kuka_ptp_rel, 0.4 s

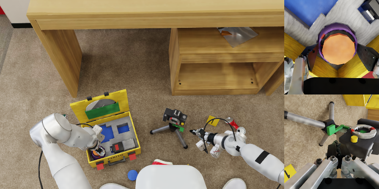R joints -11 24 -59 94 -39 12 -4, 473 -201 227, 49 56 -67, 35 58 74, 0. L joints 148 57 -46 -81 -114 14 0, 396 330 97, 0 -2 -100, -55 -83 1, 71. Camera -8 50 1581, 47 1 -88, 0 -100 -1

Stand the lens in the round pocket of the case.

L: PTP_REL {A1 -0.20, A2 -0.05, A3 0.10, A4 -0.22, A5 0.14, A6 -0.12, A7 -0.10}
L: GRIP(85.8)
